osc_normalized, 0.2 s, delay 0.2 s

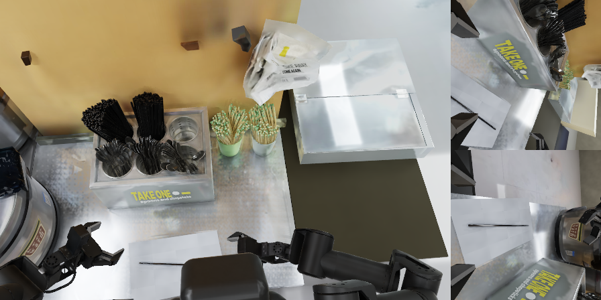R 227 -11 136, 9 81 -57, 99 -10 0, 106. L 299 315 222, 54 -62 -57, -76 -65 0, 105. Camera -28 -10 1388, 45 -2 -89, -7 -100 -1

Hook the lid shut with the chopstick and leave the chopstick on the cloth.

done
